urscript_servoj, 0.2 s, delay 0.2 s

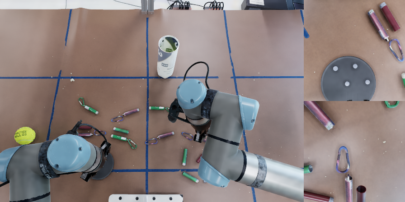R joints 26 -59 103 -116 107 -2, 337 -231 56, -15 -35 -92, 92 -40 0, 12. L joints -14 -112 -115 -89 -99 -141, 232 153 63, 0 0 -100, 86 -51 0, 22. Camera 186 -20 795, 35 -1 -94, -2 -100 1
servoj([0.4537, -1.0216, 1.8042, -2.0295, 1.8749, -0.0412]) # right
rq_move(221) # right
servoj([-0.2359, -1.9466, -2.0108, -1.5483, -1.7272, -2.4528]) # left
rq_move(190) # left

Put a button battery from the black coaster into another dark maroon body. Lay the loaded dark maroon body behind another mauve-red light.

servoj([0.4604, -1.0236, 1.7969, -2.0530, 1.8775, -0.0600]) # right
rq_move(255) # right
servoj([-0.2214, -1.9208, -2.0147, -1.5701, -1.7179, -2.4623]) # left
